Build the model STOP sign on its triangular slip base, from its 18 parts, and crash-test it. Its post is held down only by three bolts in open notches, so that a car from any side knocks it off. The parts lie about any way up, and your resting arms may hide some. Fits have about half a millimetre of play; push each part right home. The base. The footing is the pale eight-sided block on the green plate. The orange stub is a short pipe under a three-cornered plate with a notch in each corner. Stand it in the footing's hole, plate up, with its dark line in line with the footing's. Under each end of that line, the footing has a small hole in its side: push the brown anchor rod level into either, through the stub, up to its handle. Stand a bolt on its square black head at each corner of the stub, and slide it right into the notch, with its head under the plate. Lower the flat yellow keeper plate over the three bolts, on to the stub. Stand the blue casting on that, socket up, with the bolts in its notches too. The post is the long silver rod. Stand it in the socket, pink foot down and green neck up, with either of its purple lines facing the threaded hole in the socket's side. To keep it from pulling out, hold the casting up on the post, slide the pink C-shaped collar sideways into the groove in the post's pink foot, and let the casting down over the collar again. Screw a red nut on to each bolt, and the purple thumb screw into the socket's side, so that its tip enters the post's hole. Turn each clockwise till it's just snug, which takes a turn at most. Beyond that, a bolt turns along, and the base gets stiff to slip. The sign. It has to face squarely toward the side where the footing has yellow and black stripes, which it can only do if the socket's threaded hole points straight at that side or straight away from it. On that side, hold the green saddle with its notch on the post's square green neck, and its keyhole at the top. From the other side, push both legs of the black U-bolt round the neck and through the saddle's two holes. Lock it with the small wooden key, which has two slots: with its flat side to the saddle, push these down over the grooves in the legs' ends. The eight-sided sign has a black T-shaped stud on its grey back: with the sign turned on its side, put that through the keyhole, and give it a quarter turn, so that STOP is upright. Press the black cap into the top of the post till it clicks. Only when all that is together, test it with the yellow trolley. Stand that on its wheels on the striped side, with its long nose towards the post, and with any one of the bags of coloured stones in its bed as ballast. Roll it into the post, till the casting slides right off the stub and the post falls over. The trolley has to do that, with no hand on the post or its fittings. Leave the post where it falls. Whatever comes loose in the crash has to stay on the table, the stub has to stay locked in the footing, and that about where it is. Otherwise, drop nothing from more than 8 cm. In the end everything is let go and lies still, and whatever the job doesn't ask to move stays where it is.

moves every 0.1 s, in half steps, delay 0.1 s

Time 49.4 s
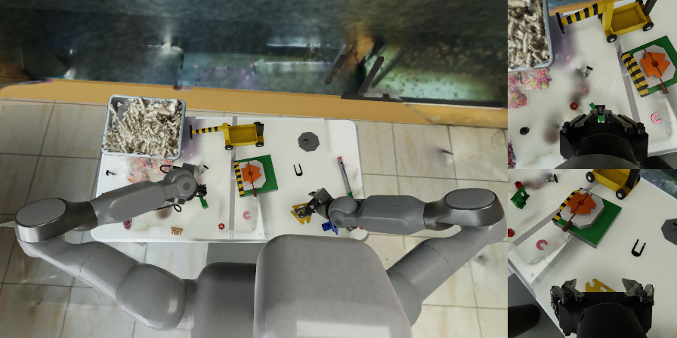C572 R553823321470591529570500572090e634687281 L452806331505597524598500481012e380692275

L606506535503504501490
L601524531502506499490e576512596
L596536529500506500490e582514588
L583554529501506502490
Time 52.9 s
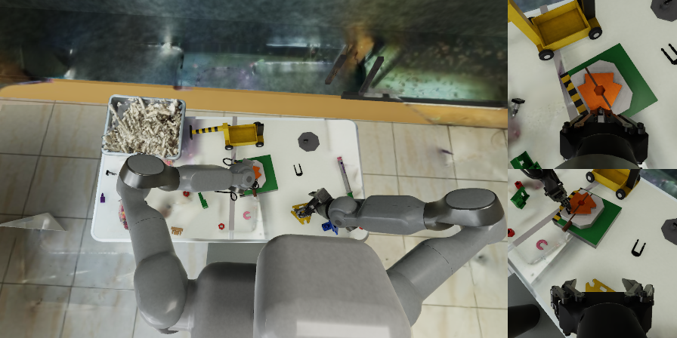C572 R553823321470591529570500572090e634687281 L497836346508597525595499470012e422712310

hold
hold
hold
L500500500498500501514
L500500500498500501512
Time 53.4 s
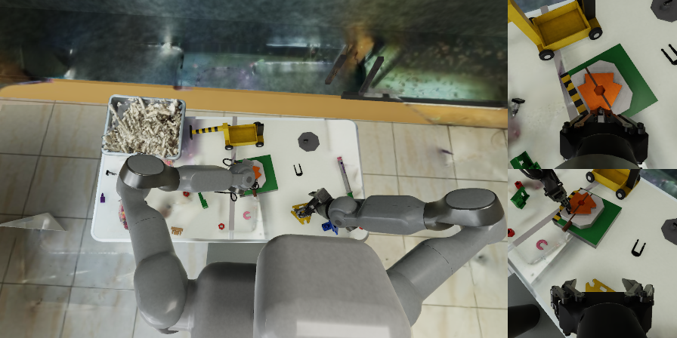C572 R553823321470591529570500572090e634687281 L497836346508596525596499470013e422712310

L501500502500500500510
hold
hold
hold
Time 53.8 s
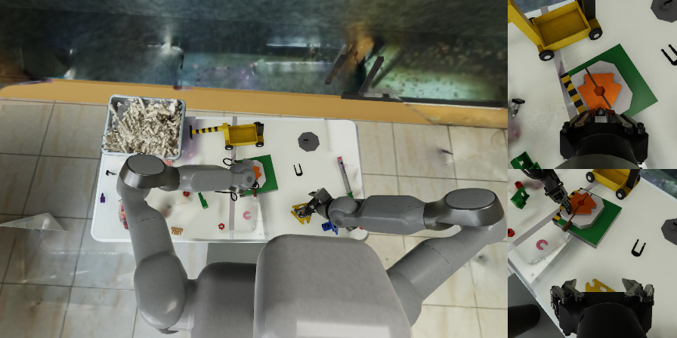C572 R553823321470591529570500572090e634687281 L497836346508596525596500470022e422711310

hold
L496472493
L494444485
L479438495511506494500
L469450500519510488500
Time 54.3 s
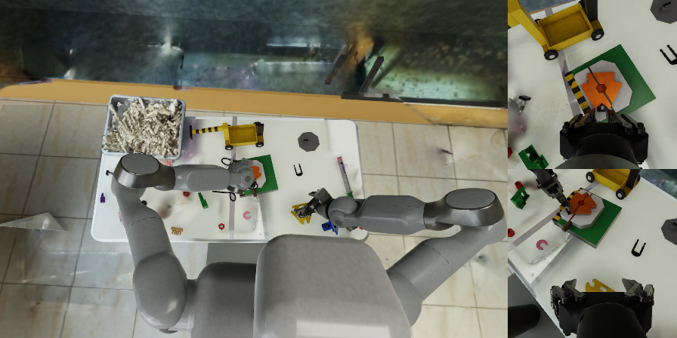C572 R553823321470591529570500572090e634687281 L496830345509596526595500470023e417708308

L429480503525512487500
L412496509530516484500
L388518510527514486500
L385528512523512488500e433482440
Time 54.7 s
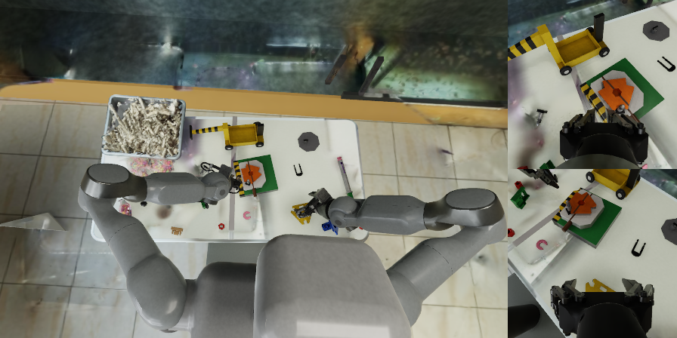C572 R553823321470591529570500572090e634687281 L482825348522587543591497460023e401703298

L380536517522510491505e448488448
L378538520522508491505
L378546520524508490505
L379552519524510490500
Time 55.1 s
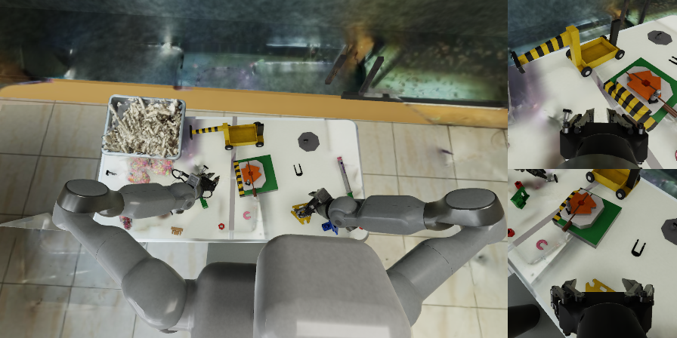C572 R553823321470591529570500572090e634687281 L461831352535576555587495451027e390703287

L391562520528512490500
L401568522532514488500
L445560520520508494500
L475544531508502503500
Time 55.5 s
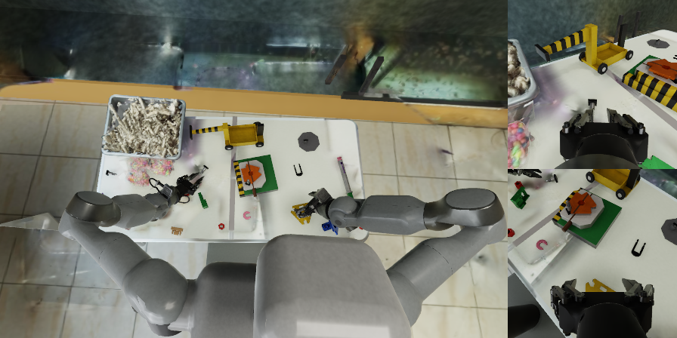C572 R553823321470591529570500572090e634687281 L443843355547560565582497443028e391713283

L509518531
L506510520
L497506508e499514489
L501500506e496510488
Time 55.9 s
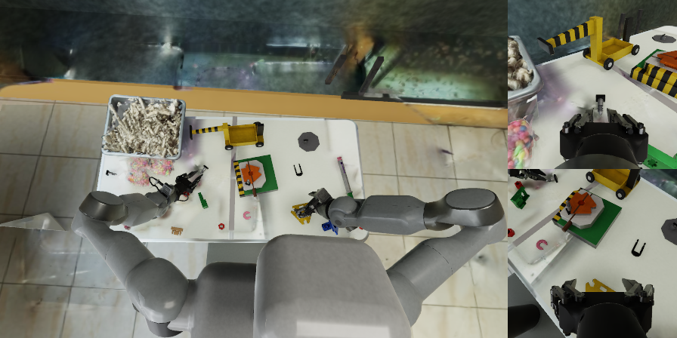C572 R553823321470591529570500572090e634687281 L442848359548559565581499442028e394719285

L497498504
L496498502
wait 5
L505506509504502498500
L509510513
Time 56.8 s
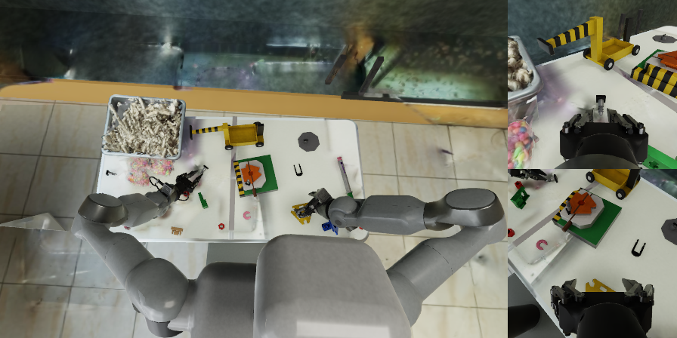C572 R553823321470591529570500572090e634687281 L442848360548558566581499442028e394720283

L509514513
L507508510502502499500
L506508508e503518489
L506508511e503518487
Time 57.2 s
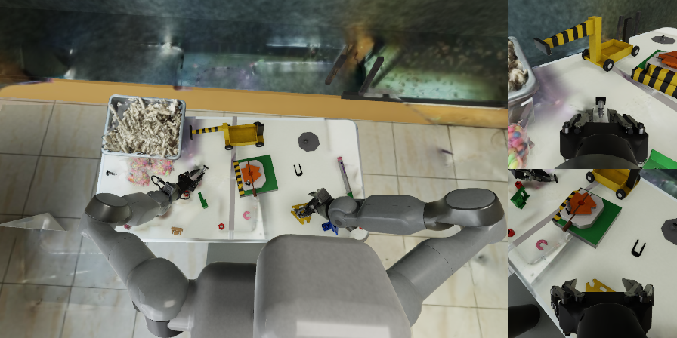C572 R553823321470591529570500572090e634687281 L444850362549557566580499440028e397723284

L506506511
L506508511
L510508506
L505504504500500500472
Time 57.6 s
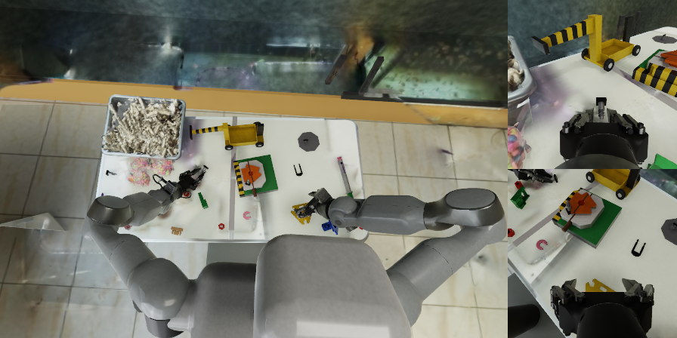C572 R553823321470591529570500572090e634687281 L445851364549556566580500440028e397725283

L502502504500500500472
L501502502500500500482
L502502499500500500489
L504502498499500498489
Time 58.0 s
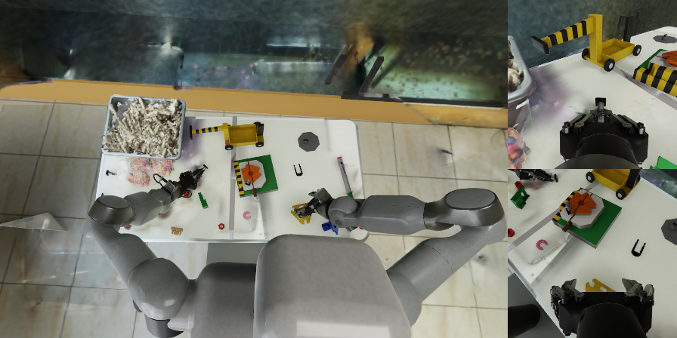C572 R553823321470591529570500572090e634687281 L445851364549556566580500441012e398726283

L504502498497500499489
hold
hold
hold
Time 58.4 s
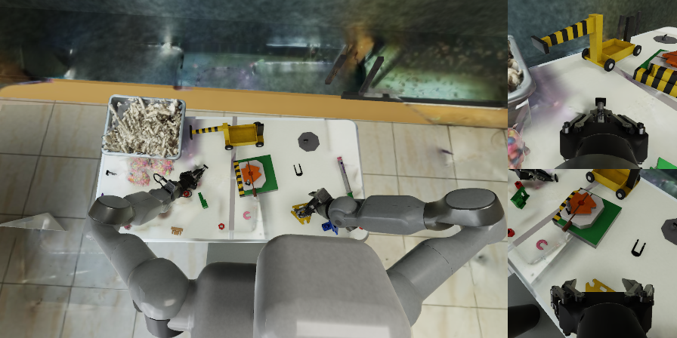C572 R553823321470591529570500572090e634687281 L445851365549557566581499441012e397725283

hold
L503470496
L504438495497498499490
L514424502485484488490
L531432504473474478490
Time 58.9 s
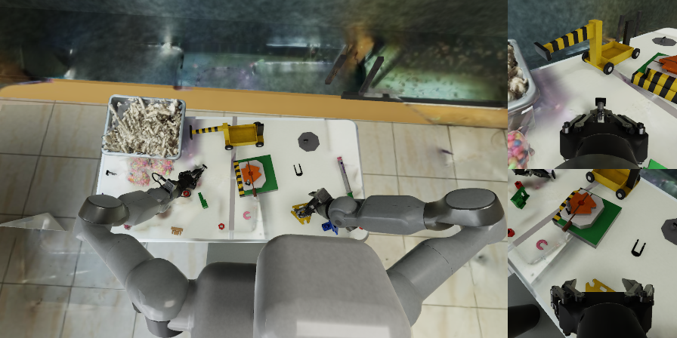C572 R553823321470591529570500572090e634687281 L445845363548559565582496443012e393720282

L547436503467468472490
L543436505465464471490
L545438504465462471490
L547440507465462471490
